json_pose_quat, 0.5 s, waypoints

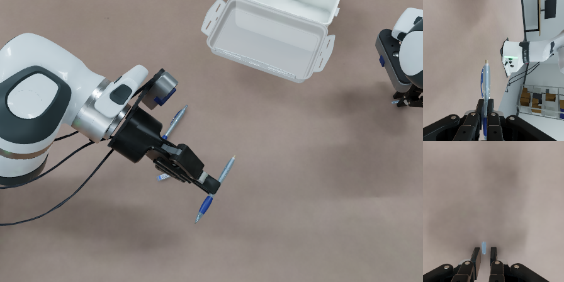R 481 -422 13, 0 0 -100, 98 18 0, 17. L 226 -7 160, -43 -81 -41, -26 -32 91, 8. Camera 0 -3 799, 43 -1 -90, 0 -100 1
{"right": {"position": [0.481, -0.422, 0.013], "rotation": [0.001, 0.639, 0.769, -0.001], "gripper": 0.017}, "left": {"position": [0.226, -0.007, 0.160], "rotation": [0.533, 0.805, -0.234, -0.113], "gripper": 0.008}}

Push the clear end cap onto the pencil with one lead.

{"right": {"position": [0.478, -0.422, 0.014], "rotation": [0.000, 0.642, 0.767, -0.001], "gripper": 0.009}, "left": {"gripper": 0.005}}
